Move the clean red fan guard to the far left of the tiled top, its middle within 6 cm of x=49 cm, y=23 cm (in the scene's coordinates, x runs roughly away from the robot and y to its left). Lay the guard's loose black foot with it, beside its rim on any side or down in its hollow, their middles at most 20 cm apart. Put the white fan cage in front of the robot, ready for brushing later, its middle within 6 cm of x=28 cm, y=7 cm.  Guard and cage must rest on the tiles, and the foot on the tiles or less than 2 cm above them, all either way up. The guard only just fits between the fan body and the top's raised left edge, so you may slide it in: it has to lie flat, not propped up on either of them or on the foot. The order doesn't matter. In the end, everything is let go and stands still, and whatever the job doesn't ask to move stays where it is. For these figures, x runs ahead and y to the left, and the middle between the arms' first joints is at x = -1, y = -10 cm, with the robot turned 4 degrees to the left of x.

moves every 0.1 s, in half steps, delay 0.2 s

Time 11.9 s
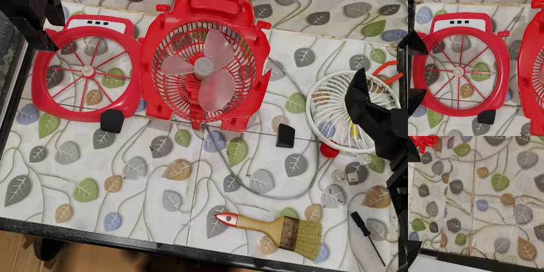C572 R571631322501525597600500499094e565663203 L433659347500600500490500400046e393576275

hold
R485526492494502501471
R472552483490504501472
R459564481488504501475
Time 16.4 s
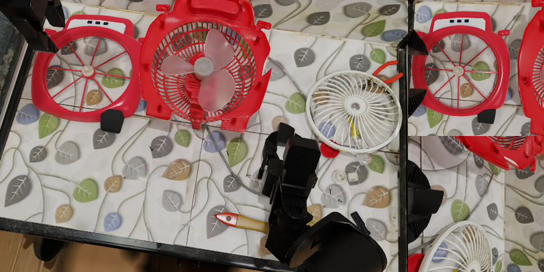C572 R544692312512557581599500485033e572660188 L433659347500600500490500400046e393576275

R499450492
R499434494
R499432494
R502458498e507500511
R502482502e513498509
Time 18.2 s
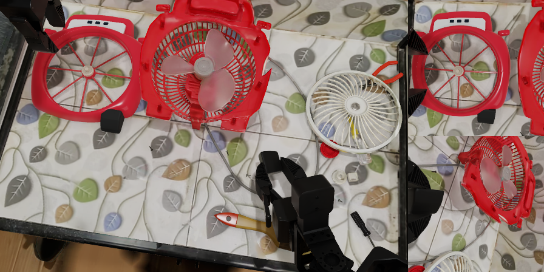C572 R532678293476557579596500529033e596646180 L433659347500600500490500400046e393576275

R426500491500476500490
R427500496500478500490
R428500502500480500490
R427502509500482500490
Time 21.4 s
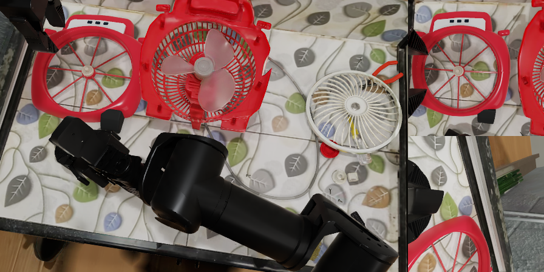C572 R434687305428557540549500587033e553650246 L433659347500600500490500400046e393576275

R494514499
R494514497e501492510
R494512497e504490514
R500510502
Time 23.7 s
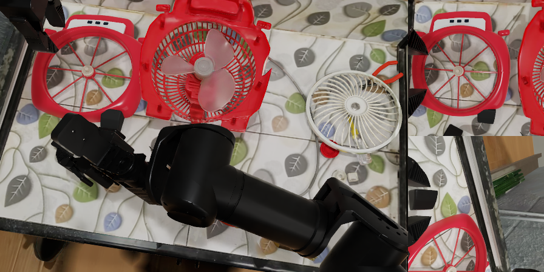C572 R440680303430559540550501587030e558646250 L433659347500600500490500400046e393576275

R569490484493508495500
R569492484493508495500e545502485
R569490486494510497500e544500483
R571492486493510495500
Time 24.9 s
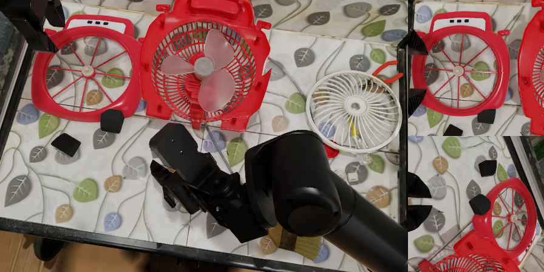C572 R484677293447574541567506574009e584647239 L433659347500600500490500400046e393576275

R571494490493510493500e555470487
R571494488493508495500e561464487
R574496493495510493500
R572496492493510493500
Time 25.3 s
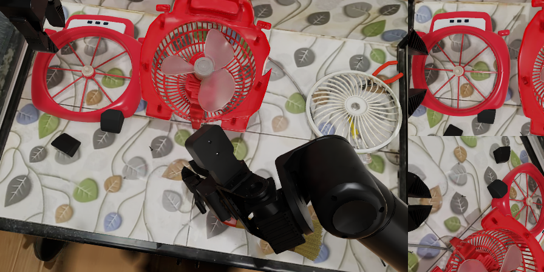C572 R498676290453579540572507569009e593643235 L433659347500600500490500400046e393576275

R570496494493510495500
R574496499493510495500
R572498500493510493500
R573498502493512493500
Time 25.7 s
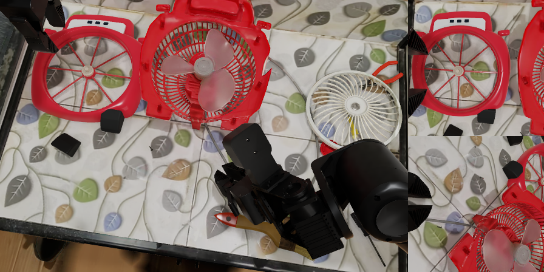C572 R513675288460583539577507564009e603636231 L433659347500600500490500400046e393576275

R573498507493512493500
R574500511493510493500e539456485
R574502511493510493500e535456486
R572502516493510493500
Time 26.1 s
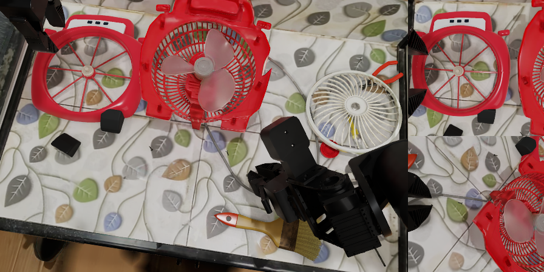C572 R528675288467587537582507557009e611629227 L433659347500600500490500400046e393576275

R571502520493510493500
R571502524493512493500
R569504524491512493500
R570504528491510493500
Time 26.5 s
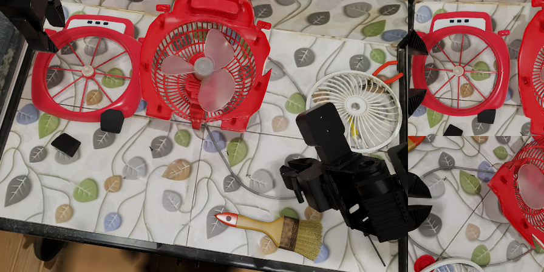C572 R543676291474590534586505551009e616622225 L433659347500600500490500400046e393576275

R568506530493510495500e513468507
R566506530493510495500e511468507
R568506530493510493500
R566508530493510493500
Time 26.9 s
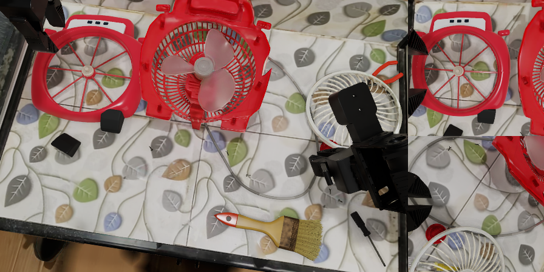C572 R557677297480593530589504545009e619617226 L433659347500600500490500400046e393576275

R562508529493510493500
R549506524493508495500
R537504520494506497500e504476516
R530504515496506498500e505472511
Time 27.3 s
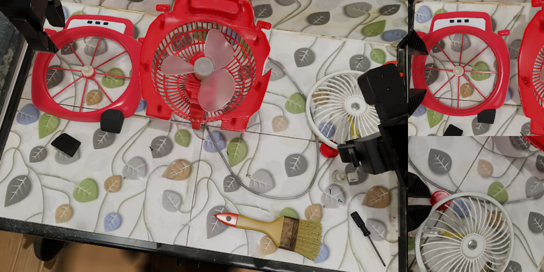C572 R570679302488596527592501538009e619614228 L433659347500600500490500400046e393576275

R530502513498504496500
R521502510
R515502508498502498500
R511502507e503482508
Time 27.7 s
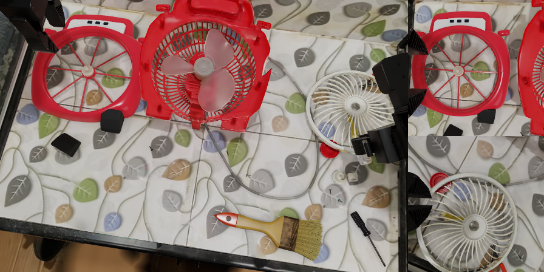C572 R576680305490597524594501535009e620610230 L433659347500600500490500400046e393576275

R511502507498502498500e505478507
R515500506
R513502507498502498500
R509502505
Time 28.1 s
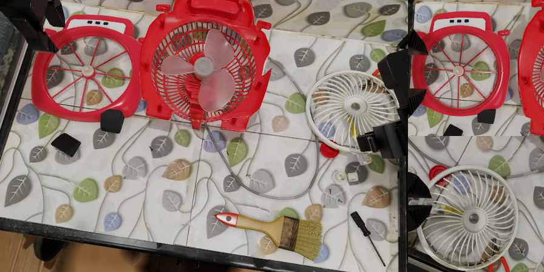C572 R579680307492597523594500534009e620608231 L433659347500600500490500400046e393576275

hold
Re504488500
R496500500e504488500
hold
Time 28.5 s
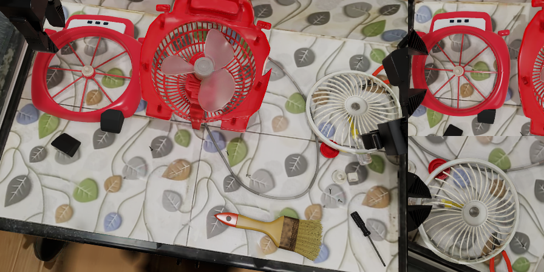C572 R581680307492597522595500533009e620607232 L433659347500600500490500400046e393576275

hold
hold
R491508505494512497500
R481518510485524492500
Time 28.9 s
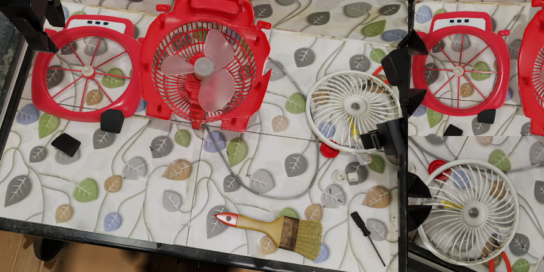C572 R581680307493597522594500533009e619606233 L433659347500600500490500400046e393576275

R481526512485522494500
R491524511487516493500
R499520506494510497500
R495518505
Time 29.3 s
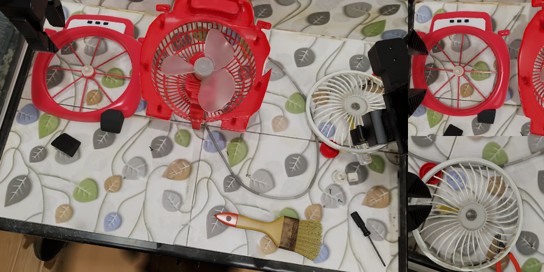C572 R578683309499599515598498520009e616608239 L433659347500600500490500400046e393576275

R500518502e498496504
R498518502e498494504
R500510500500498498491
R500504500500500498491
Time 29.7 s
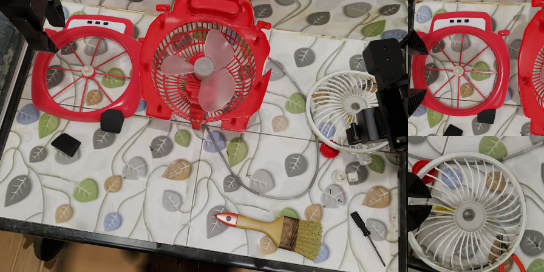C572 R577687310500599513598498517009e614608241 L433659347500600500490500400046e393576275

R500504498500500500495
R500504498
R500504498
R500504498
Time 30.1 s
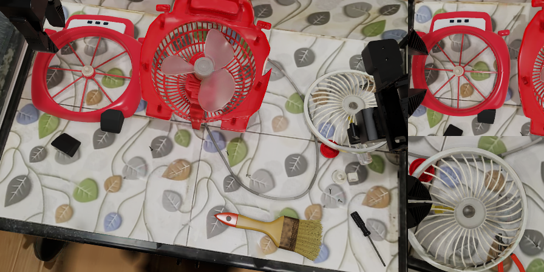C572 R577688310500599514598497517002e614608242 L433659347500600500490500400046e393576275

R500486498
R500468498
R502454502
R502452502
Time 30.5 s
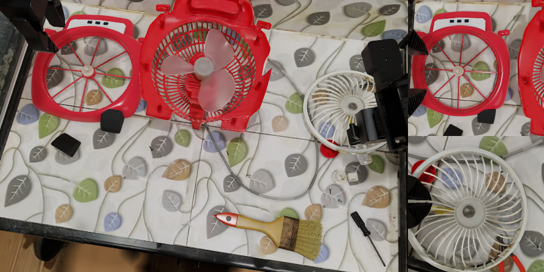C572 R577686310500599513598498517002e615607242 L433659347500600500490500400046e393576275

R502474500
R502492502
hold
hold
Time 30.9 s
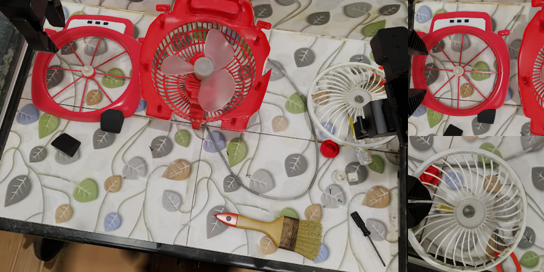C572 R577679310500599513598498517002e616604241 L433659347500600500490500400046e393576275

hold
R481500476500496500498
R462502454502494502498
R451506439502492502498
R453506439502494502498
R449504440502494502498
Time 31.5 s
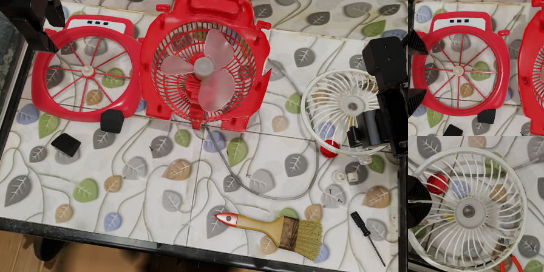C572 R573679305500599515598498520002e617604238 L433659347500600500490500400046e393576275

R453504439502492502498
R451504439502492502498
R453504441502494502498
R451504439502492504498
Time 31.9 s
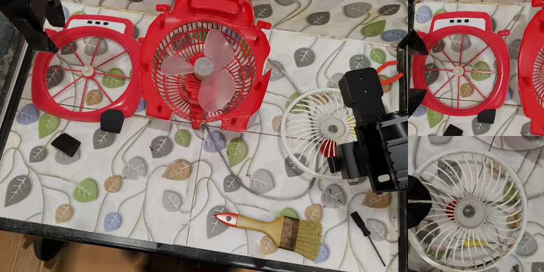C572 R563679293498599517597498524002e620605232 L433659347500600500490500400046e393576275

R453504439502492502498
R453504439502492502498
R451506439502492502498
R449506444502494502498
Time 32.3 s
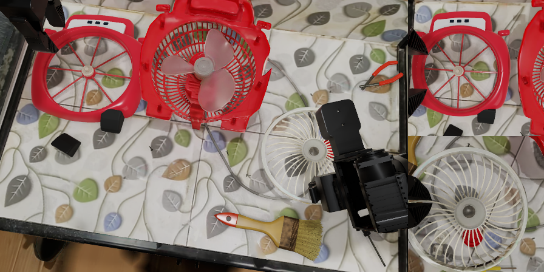C572 R554680282496598519596499528002e621606228 L433659347500600500490500400046e393576275

R445504444502494504498
R441504446502492504498
R436504451502490502498
R431504458500490502498
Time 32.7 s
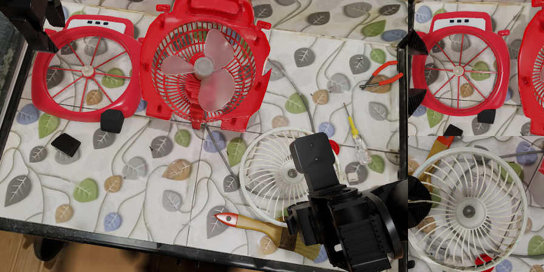C572 R544681272494597522595499532002e621610228 L433659347500600500490500400046e393576275

R431504462500492504498
R430504472500492504498e467528544
R427504476500490502498e456524557
R428502486502490500498
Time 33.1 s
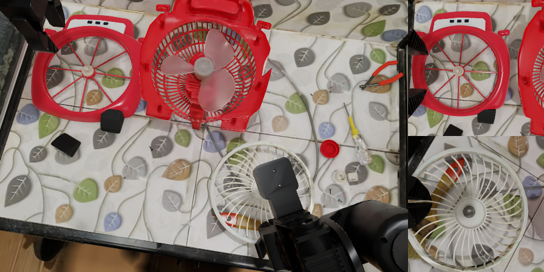C572 R531681264491597523593500537002e615617233 L433659347500600500490500400046e393576275

R427504493500490500498
R426504503498492500498
R428504506498492500498e438500570
R429504512500492500498e438486572
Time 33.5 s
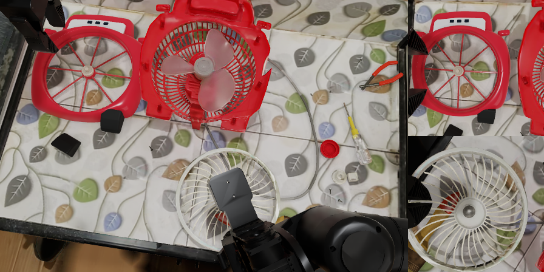C572 R516682262489597522590500543002e605622244 L433659347500600500490500400046e393576275

R432504518502492498498
R430504518500492500498
R430504518500492500498e434482554
R430502518500492500498e432470556
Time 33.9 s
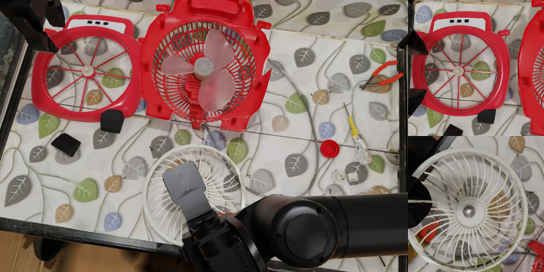C572 R501683265488597521588500548002e592622257 L433659347500600500490500400046e393576275

R432502520502492500498
R438508519502494500498
R447512514500494500498e443472533
R457512511e453464532
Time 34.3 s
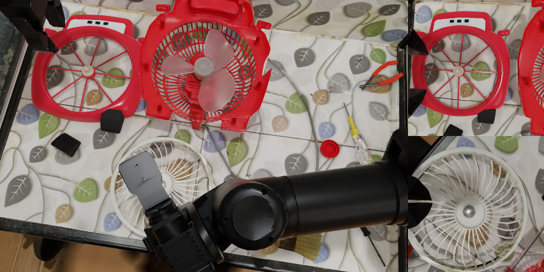C572 R487684268487597521585500553002e579619266 L433659347500600500490500400046e393576275

R467510514502496498498
R483508506
R494512501
R498518500e493482509
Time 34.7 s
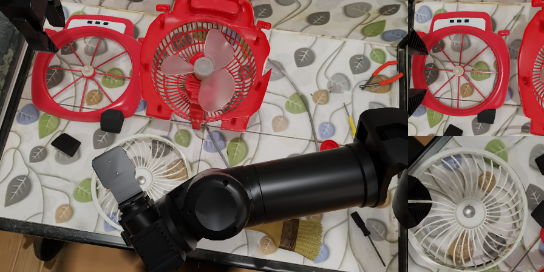C572 R479686271486597521583500556002e570615271 L433659347500600500490500400046e393576275

R498520498e491480509
R498514502
R498514500
R496512498
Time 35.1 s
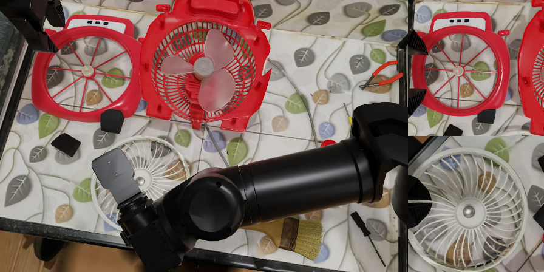C572 R478689271487597520583500556002e568613272 L433659347500600500490500400046e393576275

R498512496
R498512496
R498510496e496494502
R498504496e496492504
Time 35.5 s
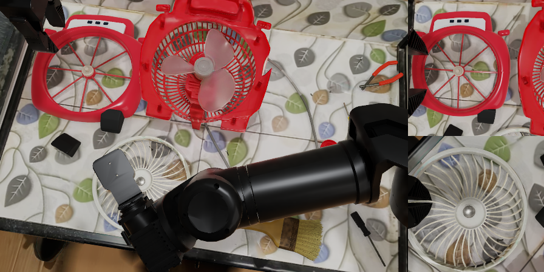C572 R478691271487597521583499556002e568613272 L433659347500600500490500400046e393576275

hold
hold
hold
hold
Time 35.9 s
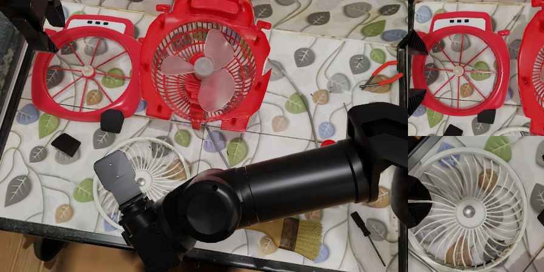C572 R478692271487597520583500556002e567613272 L433659347500600500490500400046e393576275

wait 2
R498500500500500500514
R500500500500500500507
R502482496500500500505
R505466493
R511446495500500502540
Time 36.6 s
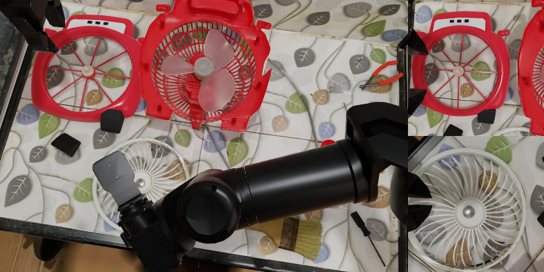C572 R478691270487597520583500556009e567612273 L433659347500600500490500400046e393576275

R516436496500500500540
R518424496502500500539e519444510
R520418496502500502521e521432510
R524416497504500502510
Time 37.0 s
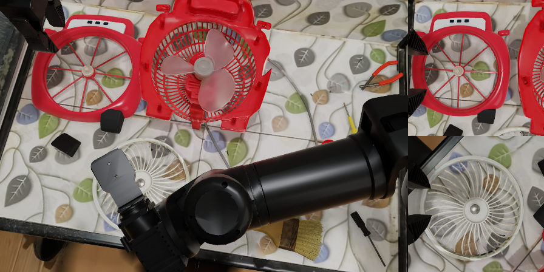C572 R480681268487597519583500556041e570607273 L433659347500600500490500400046e393576275

R524418497
R512450499e512452503
R503482506e502468502
R502500504
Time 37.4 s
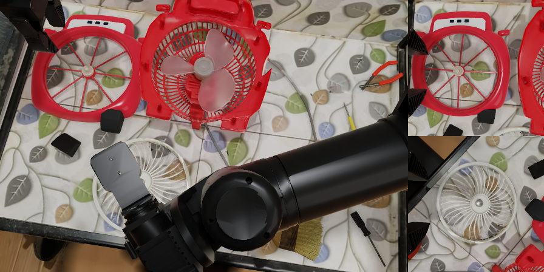C572 R485666266486597520583500556056e575597274 L433659347500600500490500400046e393576275

hold
hold
hold
hold
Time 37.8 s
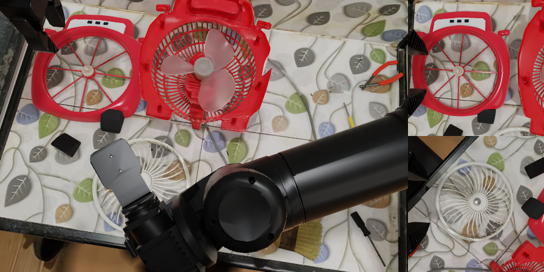C572 R485664267486597521583500556056e575593275 L433659347500600500490500400046e393576275

hold
hold
hold
hold
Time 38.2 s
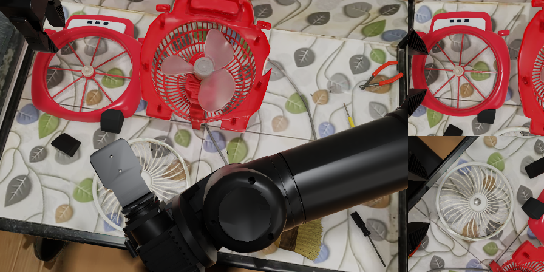C572 R485664267486597521583500556056e575593275 L433659347500600500490500400046e393576275

hold
hold
hold
hold
